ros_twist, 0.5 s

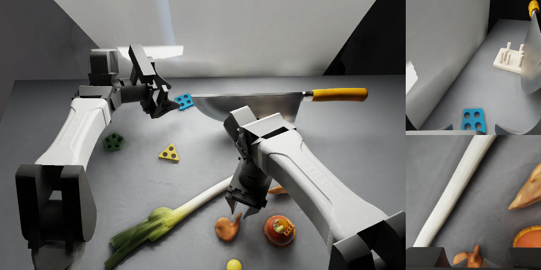R 340 -38 40, -8 2 -100, -37 -93 1, 23. L 632 137 49, 43 -83 -35, -89 -45 -3, 62. Camera 142 32 736, 49 2 -87, 5 -100 0

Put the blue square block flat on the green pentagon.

right_twist: {linear: {x: -0.007, y: -0.085, z: 0.080}, angular: {x: -0.03, y: -0.06, z: -0.01}}
right_gripper: {position: 0.023}
left_twist: {linear: {x: 0.016, y: -0.027, z: -0.015}, angular: {x: 0.00, y: 0.00, z: 0.00}}
left_gripper: {position: 0.063}
